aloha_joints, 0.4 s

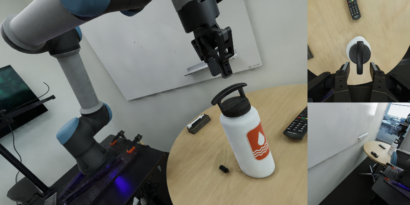R joints -256 -67 81 -104 -90 -40, 596 281 337, 0 0 -100, 81 -59 0, 40. Camera 771 -50 455, -79 54 -31, 61 63 -48
[-4.477, -1.169, 1.422, -1.823, -1.570, -0.705, 0.47]

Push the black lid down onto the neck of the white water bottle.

[-4.476, -1.169, 1.420, -1.823, -1.570, -0.705, 0.47]
